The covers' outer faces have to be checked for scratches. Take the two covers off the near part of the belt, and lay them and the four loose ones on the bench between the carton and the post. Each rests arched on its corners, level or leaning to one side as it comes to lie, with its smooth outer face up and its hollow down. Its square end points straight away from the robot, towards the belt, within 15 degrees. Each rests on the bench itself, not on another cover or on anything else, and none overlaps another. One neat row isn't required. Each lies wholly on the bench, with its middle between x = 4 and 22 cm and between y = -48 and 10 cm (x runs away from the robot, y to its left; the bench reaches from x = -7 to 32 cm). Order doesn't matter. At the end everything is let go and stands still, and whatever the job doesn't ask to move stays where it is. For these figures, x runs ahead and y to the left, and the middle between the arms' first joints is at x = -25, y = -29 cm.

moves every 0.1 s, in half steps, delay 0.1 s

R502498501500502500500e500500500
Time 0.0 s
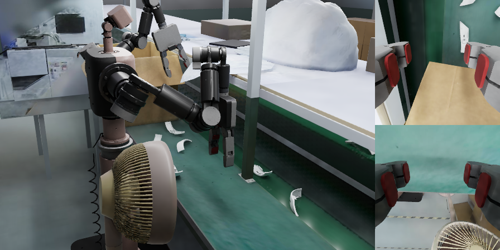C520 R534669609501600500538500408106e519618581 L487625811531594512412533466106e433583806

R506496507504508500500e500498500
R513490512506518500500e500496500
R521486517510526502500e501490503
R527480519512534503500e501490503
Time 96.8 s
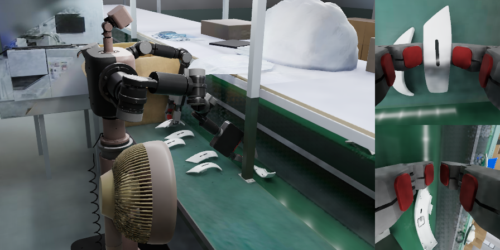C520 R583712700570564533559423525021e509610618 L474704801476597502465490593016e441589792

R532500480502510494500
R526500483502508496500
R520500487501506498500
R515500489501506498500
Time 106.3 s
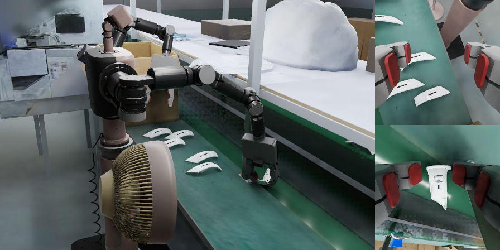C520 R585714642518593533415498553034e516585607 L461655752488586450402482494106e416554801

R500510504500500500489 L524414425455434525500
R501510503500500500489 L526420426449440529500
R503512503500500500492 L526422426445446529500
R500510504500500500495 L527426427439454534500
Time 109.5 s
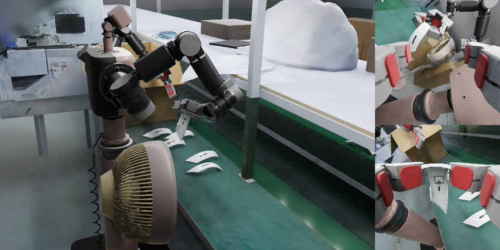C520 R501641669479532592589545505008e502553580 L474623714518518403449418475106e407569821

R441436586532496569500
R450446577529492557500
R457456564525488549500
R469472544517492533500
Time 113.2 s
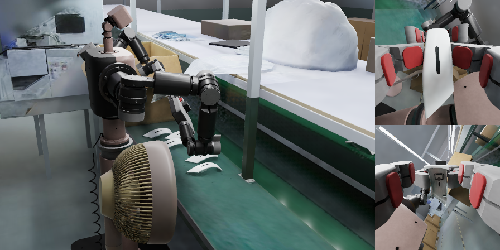C520 R486625690483474595539587531093e520596584 L478627696520515403450417477014e415575819

R508512460 L497500529
R505508476 L517532544512496496500e484502513
R502502494 L535566553523494496500e491498505
L551594549530492495500
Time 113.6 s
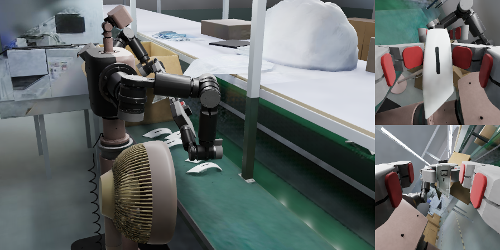C520 R487627684483474595539587531095e520597581 L480632703521521405449419471014e414575820

L563614543536490495500
L563618536540488497500
L565618537542488498500
L562616538543484500500
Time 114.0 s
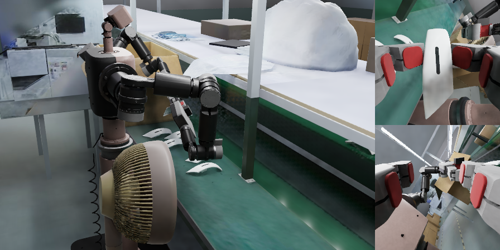C520 R487627684483474595539587531095e520597581 L492653712529542414450430449014e417574817

L563616541548478500500
L557606540551470501500
L551598540553462502500
L538580533548456500500
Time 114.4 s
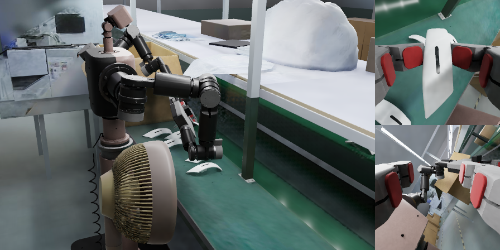C520 R487627684483474595539587531095e520597581 L508681724544572447466459415014e424572807

L535566531545450495500
L531550525543448489500e584542379
L520542519538452487500
L512538518531460487500
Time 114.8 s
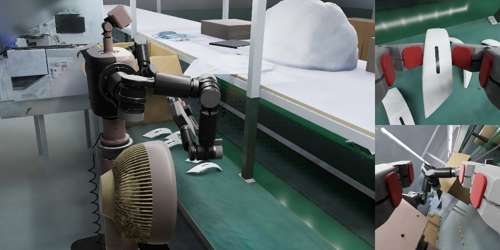C520 R487627684483474595539587531095e520597581 L516694733559580494502490401014e437583791

L509536515527466487500
R500500500500500500511 L504532506515478491500
R500500500500500500511 L499532497506492496500
L499518502
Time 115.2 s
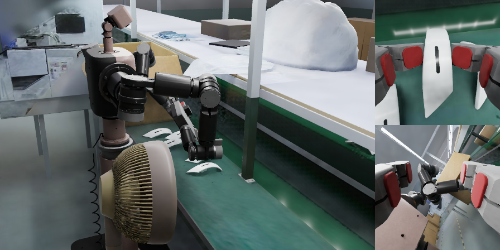C520 R487627684483474595539587531100e520597581 L517700735564575517523503403014e444589766

L499504502
hold
hold
L499508502500498504500
L496516505501498509500
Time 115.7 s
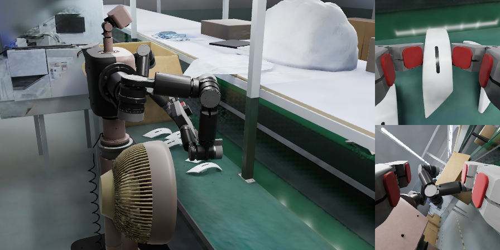C520 R487627684483474595539587531104e520597581 L518703736563575520524505403014e444591765

L493530508500496515500
L490542513499494519500
L492532510498494514500
L495520507500496511500
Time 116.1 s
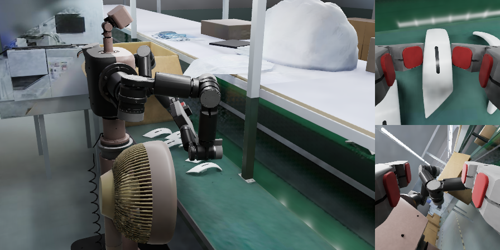C520 R487627684483474595539587531104e520597581 L516709738554581522527508404014e444593764

L497510501500498504540
L498502499500498500540e502514505
L500500500500500500540e501514509
L499502497499500502526
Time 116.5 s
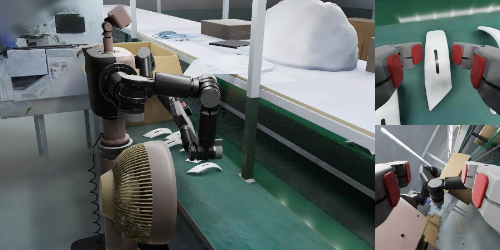C520 R487627684483474595539587531104e520597581 L516711738551583523528509404056e445594763

L500500500500500500515
hold
L498488499500500500505
L499478497
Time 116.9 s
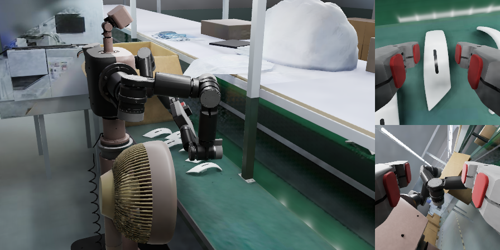C520 R487627684483474595539587531104e520597581 L515711738551583522528509404073e445594764

L498456495
L496440494500500500506e495472511
L498452495500500500532e495480511
L500470496500500500536
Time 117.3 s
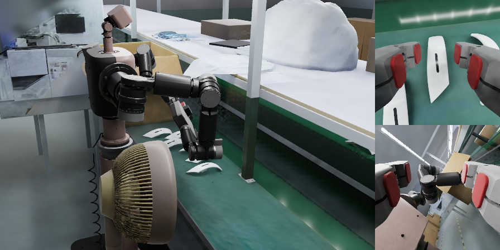C520 R487627684483474595539587531104e520597581 L515702737551583523528509404083e444590765

L501484498500500500512
L501494498
hold
hold
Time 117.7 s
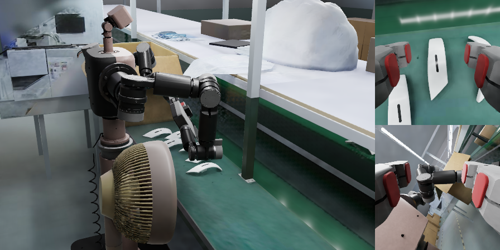C520 R487627684483474595539587531104e520597581 L515700737551583523528509404106e444589766

hold
hold
hold
hold
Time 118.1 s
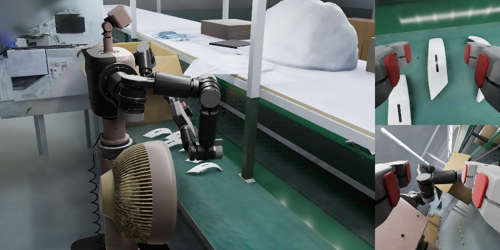C520 R487627684483474595539587531104e520597581 L515699737551583523528509404106e444589766

hold
hold
hold
hold
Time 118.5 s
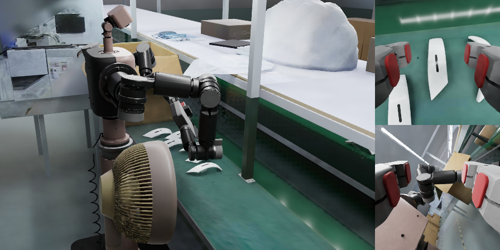C520 R487627684483474595539587531104e520597581 L515699737551583523528509404106e444589766

hold
hold
hold
hold
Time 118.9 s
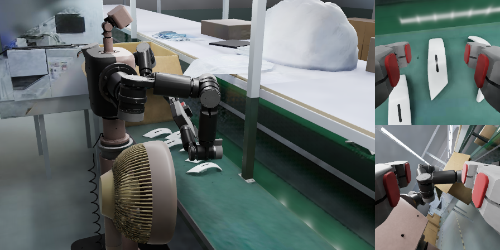C520 R487627684483474595539587531104e520597581 L515699737551583523528509404106e444589766

done
